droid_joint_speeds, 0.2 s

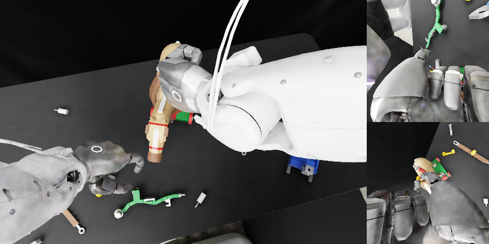R joints 141 -12 -55 106 -121 6 -20, 529 -28 295, 79 -27 -55, -34 -94 -2, 17, tips -38 -88 192, -35 -109 192, -18 -80 94, 2 -81 88, 23 -81 82. L joints 133 -17 -87 107 -51 -31 21, 356 144 134, -28 -18 -94, 83 -54 -15, 28, tips -40 81 194, -39 117 195, -17 77 97, 3 78 91, 24 78 85. Camera 265 36 727, 33 -7 -94, -21 -98 0

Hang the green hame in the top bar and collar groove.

[0.00, 0.00, 0.00, 0.00, 0.00, 0.00, 0.00, 0.80, 0.000, 0.000, 0.000, 0.000, 0.000, 0.000, 0.000, 0.000, 0.000, 0.000, 0.000, 0.000, 0.000, 0.000, 0.000, -0.14, 0.43, -0.09, -0.12, -0.76, -0.26, -0.12, 0.67, 0.000, 0.000, 0.000, 0.000, 0.000, 0.000, 0.000, 0.000, 0.000, 0.000, 0.000, 0.000, 0.000, 0.000, 0.000]
